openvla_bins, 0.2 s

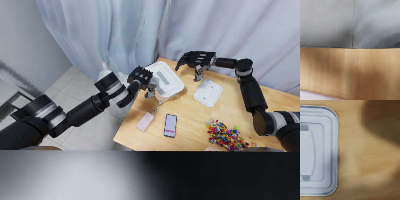R 302 -167 899, -63 61 48, 7 -57 82, 117, tips -36 84 169, 64 209 226, 65 237 201, 61 255 169. L -38 -50 823, 69 32 65, 50 43 -75, 114, tips -30 -93 164, 42 -213 209, 41 -241 184, 39 -258 152. Base. Camera 914, 0 -50 -86

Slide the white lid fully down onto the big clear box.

131 132 128 132 127 130 255 128 128 128 128 128 128 128 128 128 128 128 128 126 132 129 131 129 130 237 128 128 128 128 128 128 128 128 128 128 128 128 128 128 128
